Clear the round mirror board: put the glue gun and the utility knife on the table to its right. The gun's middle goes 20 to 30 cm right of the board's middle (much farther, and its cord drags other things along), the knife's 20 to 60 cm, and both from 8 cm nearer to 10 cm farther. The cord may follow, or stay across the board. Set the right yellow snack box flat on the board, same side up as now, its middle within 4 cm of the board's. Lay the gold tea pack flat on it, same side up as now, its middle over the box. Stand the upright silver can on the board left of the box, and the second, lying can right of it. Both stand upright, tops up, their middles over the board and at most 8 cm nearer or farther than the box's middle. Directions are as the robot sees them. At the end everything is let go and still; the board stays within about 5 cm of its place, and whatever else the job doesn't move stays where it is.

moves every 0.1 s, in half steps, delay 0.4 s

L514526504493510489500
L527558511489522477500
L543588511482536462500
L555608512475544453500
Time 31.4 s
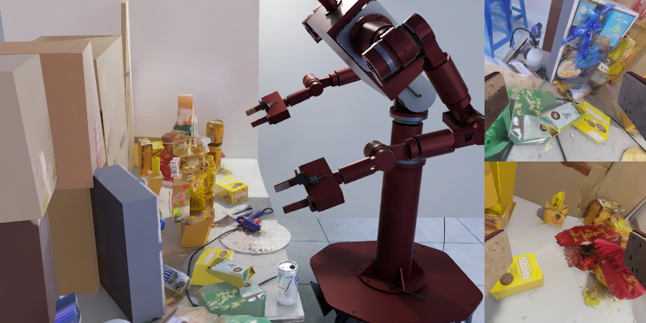C520 R501656802409540489475469592074e633606834 L520651592406533488477467592074e657612617

L561614513473546451500
L561614513475546451500
L545612511477540457500
L527610509480534466500
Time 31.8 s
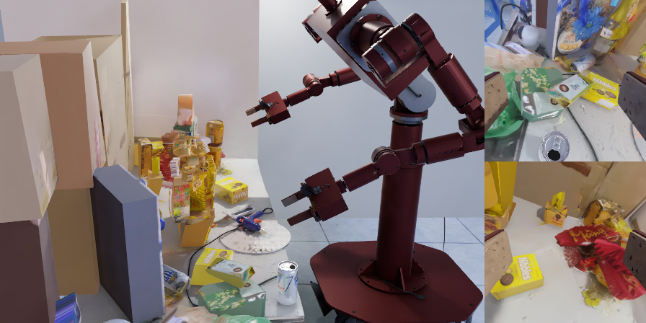C520 R501656802409540489475469592074e633606834 L526664593414551501490482598074e658609601

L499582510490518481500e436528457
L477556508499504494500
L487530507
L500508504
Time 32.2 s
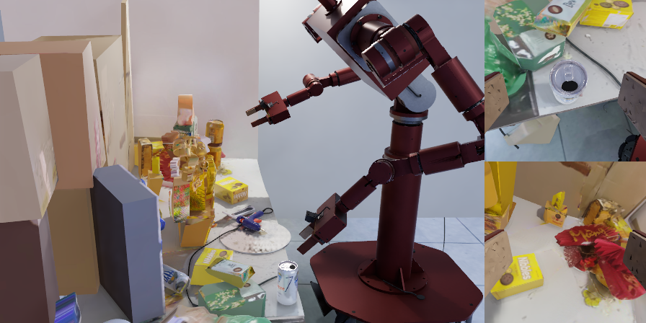C520 R501656803409540489475469592074e633606834 L537691596441579513521499598074e648608574

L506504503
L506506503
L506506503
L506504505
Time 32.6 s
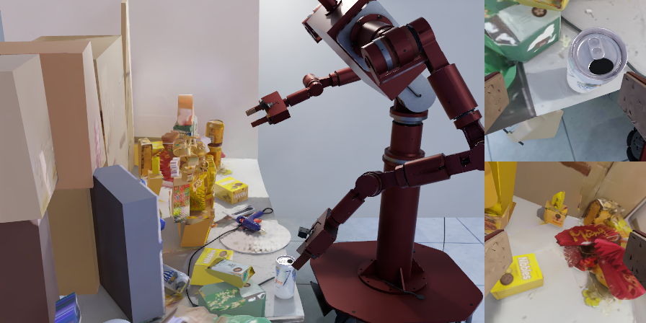C520 R501656803409540489475469592074e633606834 L534698596443581513523501597074e640612570

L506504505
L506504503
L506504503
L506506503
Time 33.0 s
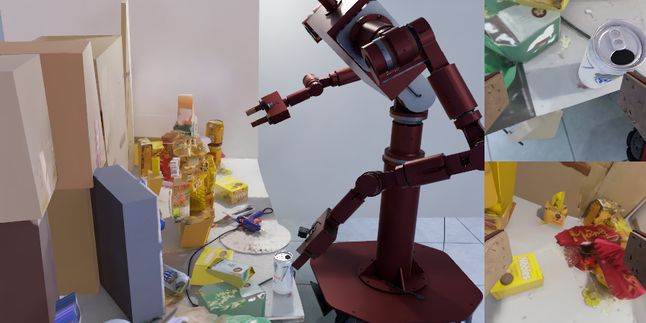C520 R501656803409540489475469592074e633606834 L534698596443581513523500597074e640613570

L506506503
L506504503
L508504503
L505508531498510498500
L502512559498522498500
L495522566500524498500
L487532563500520496500
L479544542500510498500
L474550521
L476548515
L476546515
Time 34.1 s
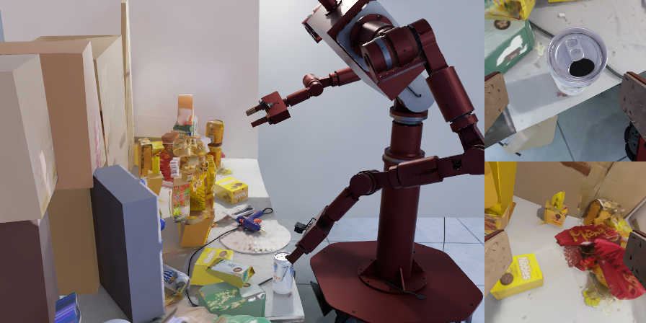C520 R501656803409540489475469592074e633606834 L531701610446581522538501592074e634617570

L489530511500502498460
L499512506500502498460
L504506502500500498460
L506504503500500498460
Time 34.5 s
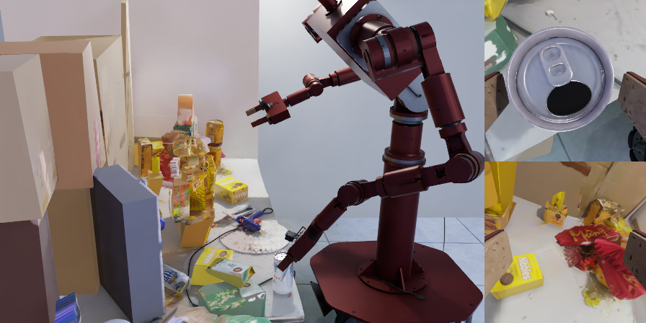C520 R501656803409540489475469592074e633606834 L525711613446581522539501592074e627622573

L506506503500500498460
L506506503
L506504503
L506504503
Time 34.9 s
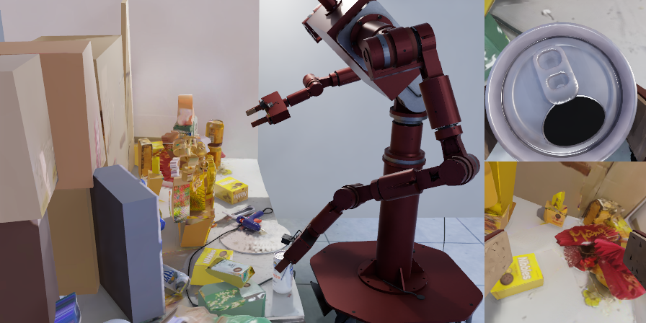C520 R501656803409540489475469592074e633606834 L524712614446581523540500592057e625624574

L506506501
L506504501
L508504503
L506506503
L506504503
L506504503
L506506503
L508478505
L505448509
L497436546500506498490
L491434580500510498490
L482464611500516498490
L476496630500520498490
L473502638500522500490
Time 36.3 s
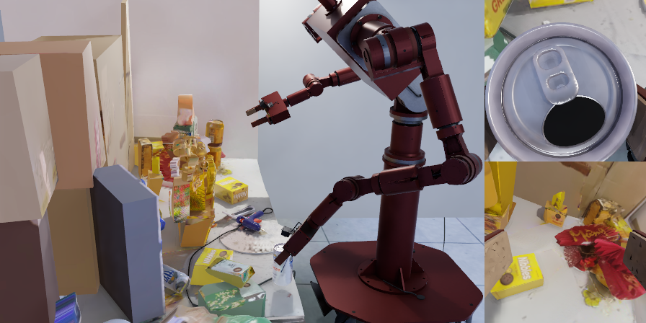C520 R501656803409540489475469592074e633606834 L524703617447582523541501591057e624624575

L470502640500522500490
L470502640500520498490
L473504638500520498490
L481536600500516500490
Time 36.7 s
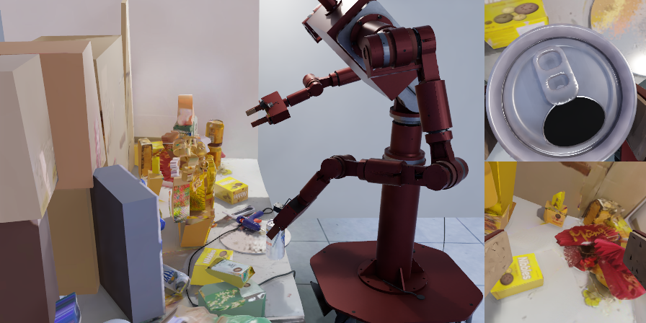C520 R501656803409540489475469592074e633606834 L519698640450581530551500586057e616630582

L489566565500510500490
L498560532
L503544508
L506528501498500498518
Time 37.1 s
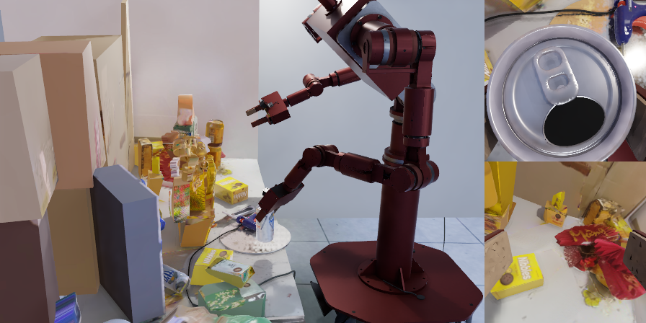C520 R501656803409540489475469592074e633606834 L511700671455581538564500576057e601637597

L506512501498500498518
L506506501500502498513
L506506501
L506504503e507500509
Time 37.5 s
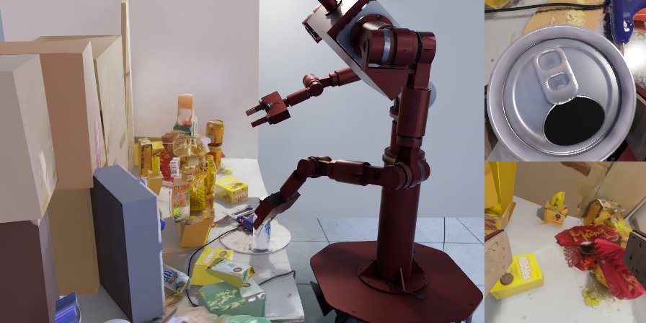C520 R501656803409540489475469592074e633606834 L511710675456581538566501575059e598638602

L506504503e509500509
L508504503
L506504501
L506504501
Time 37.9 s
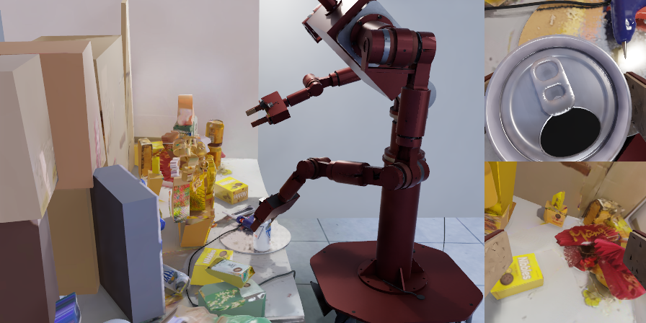C520 R501656803409540489475469592074e633606834 L510710674456581538566501575074e597638602

L506504501
L506506501
L506506501
L506504501
L508504501
L508504501
L504502500
L504502502
L504504502
hold
R502524478499494494500 L513476489
R503548456499490488500 L524450481
R503572434498484480500 L530430451496498498500
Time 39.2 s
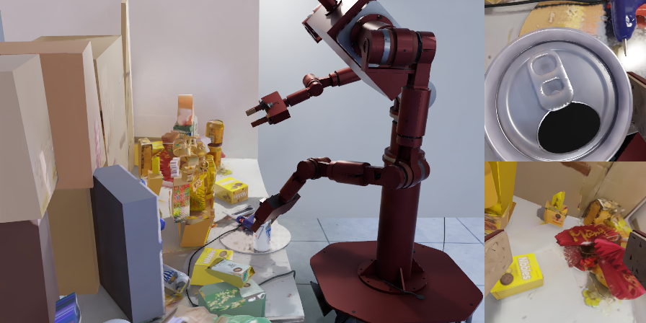C520 R501656803409540489475469592074e631607835 L511711675457582538566500575074e599638602

R503592416499478476500 L531416423495498493500
R504596412499476476500 L518426395491496489500
R504596410497478473500 L508444370486496484500
R502596410499478474480 L502460388488496485500
R502596412499478476480 L501468416491496489500
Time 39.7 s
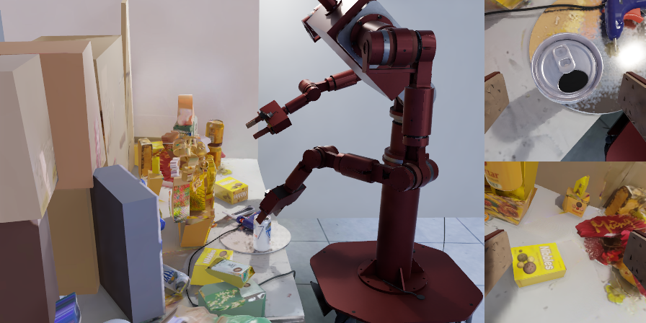C520 R503669791416550480463474589074e625612837 L516698667458583537566500575074e602637596

R502596412497478475500 L501482458494500495500e497496488
R502596410497476473500 L501498490e505502509
R495592415498480478500 L502502502
R487590420498484482500
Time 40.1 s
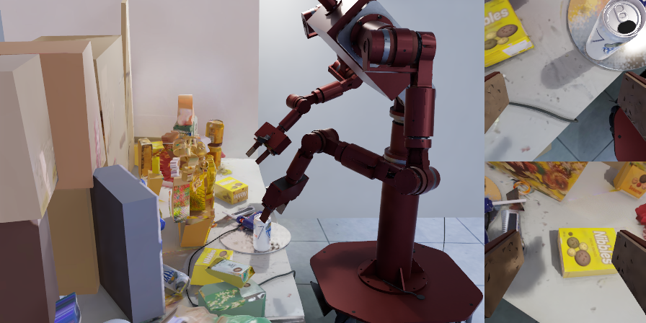C520 R504691772433566466444484581056e608624839 L517687643465589528563500578074e601634583

R478568441499492490500
R470548462
R482522482
R498504496
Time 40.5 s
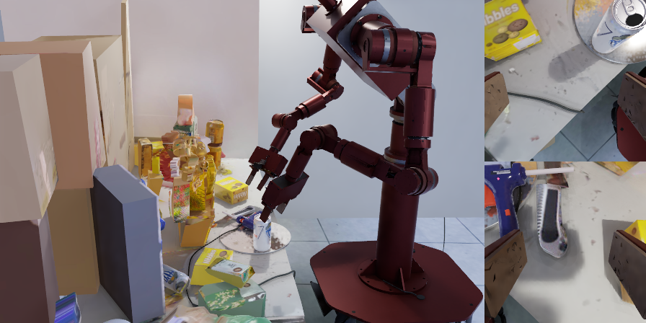C520 R505712754452576456430497571054e589633835 L517685640466590527563501577074e601634582

hold
hold
R490512485500496500500
R481524470500492500500
